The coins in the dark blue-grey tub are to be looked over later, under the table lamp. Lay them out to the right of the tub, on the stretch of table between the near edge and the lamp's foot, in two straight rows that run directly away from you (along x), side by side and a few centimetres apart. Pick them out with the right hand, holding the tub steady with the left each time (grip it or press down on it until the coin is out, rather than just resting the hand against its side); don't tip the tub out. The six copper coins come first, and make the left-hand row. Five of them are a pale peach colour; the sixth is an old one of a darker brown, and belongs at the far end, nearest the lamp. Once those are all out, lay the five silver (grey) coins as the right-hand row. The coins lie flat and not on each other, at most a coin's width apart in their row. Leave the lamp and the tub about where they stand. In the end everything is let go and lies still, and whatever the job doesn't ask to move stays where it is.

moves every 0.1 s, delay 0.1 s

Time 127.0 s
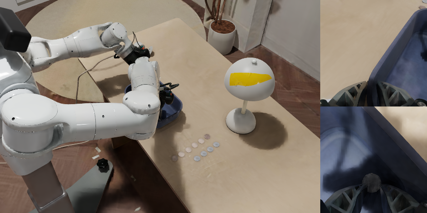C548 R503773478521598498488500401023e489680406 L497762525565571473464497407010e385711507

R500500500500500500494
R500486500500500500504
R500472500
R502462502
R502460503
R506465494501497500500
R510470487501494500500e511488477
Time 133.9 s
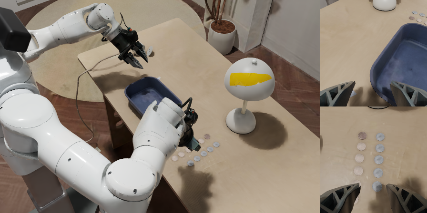C548 R529747432535588532568500427040e486664339 L486743530565571473464497407044e373707512

done
